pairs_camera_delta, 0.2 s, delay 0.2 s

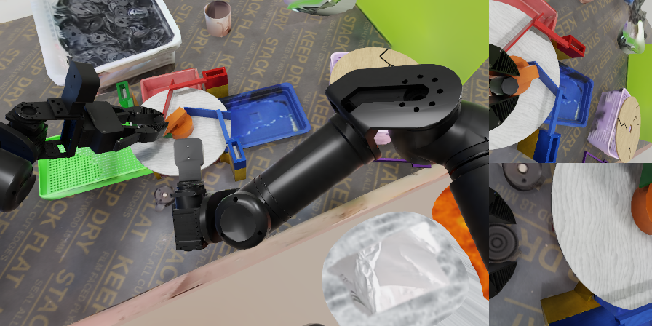R -90 85 728, -5 2 100, 99 -10 6, 43. L -176 -82 673, 69 -14 71, 53 76 -37, 21. Camera 705, 0 -44 -90

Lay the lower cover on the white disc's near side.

R: position x=-2 y=-35 z=-46 rotation rx=-0.1 ry=+0.1 rz=+0.0 grip=-43 | L: position x=+0 y=+0 z=+0 grip=-21
